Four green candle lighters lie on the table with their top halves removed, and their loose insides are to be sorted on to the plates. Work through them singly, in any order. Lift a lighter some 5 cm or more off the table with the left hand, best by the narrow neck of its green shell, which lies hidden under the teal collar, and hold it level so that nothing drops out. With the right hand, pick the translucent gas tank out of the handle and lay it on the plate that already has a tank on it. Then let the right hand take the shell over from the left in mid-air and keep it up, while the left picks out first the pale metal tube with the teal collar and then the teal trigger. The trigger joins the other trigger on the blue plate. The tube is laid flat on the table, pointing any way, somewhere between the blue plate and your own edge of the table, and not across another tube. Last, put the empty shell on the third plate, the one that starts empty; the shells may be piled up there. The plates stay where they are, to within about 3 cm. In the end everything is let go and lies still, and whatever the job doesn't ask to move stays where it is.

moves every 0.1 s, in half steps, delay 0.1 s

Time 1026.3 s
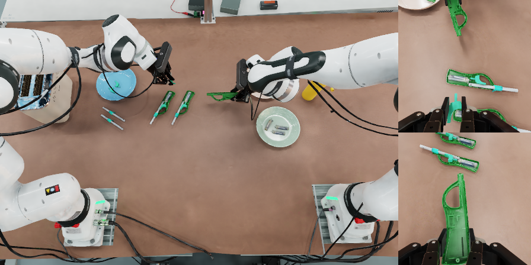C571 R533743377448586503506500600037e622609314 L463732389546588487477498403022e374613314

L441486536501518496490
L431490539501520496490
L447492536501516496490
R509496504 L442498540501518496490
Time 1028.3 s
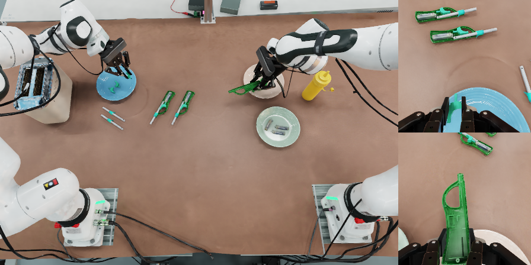C571 R558738388452586484470501595037e634608316 L410742403539587470441498419022e356626321

R553506569503462503490 L445552541501510496490
R552516573501460504490 L458554536501508496490
R550522574501458504490 L469552531499506496490
R543522569501462502490 L476546527
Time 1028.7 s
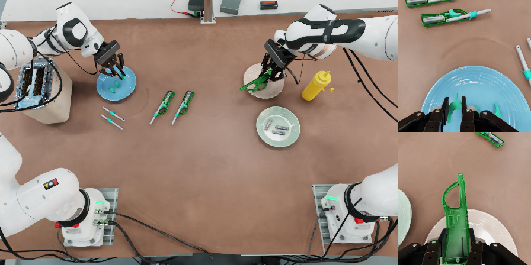C571 R568739396457587476452501588037e637613322 L402749406539587469438499422022e353633324

R539532570501462504490 L484540525
R536538567501462504490 L490534523
R530540560501464504490 L495530522
R516532547501474504490 L497522521
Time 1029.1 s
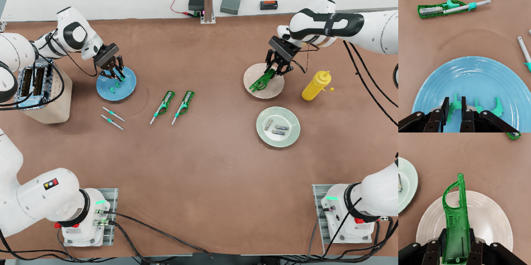C571 R577743404462587468437501578037e639621329 L400754406540586468438499421022e352637325

R508532539503482503490 L497516521
R502530531502486501490 L497510521
R502528524502488501490 L497508521
R501524520502490501490 L497508519
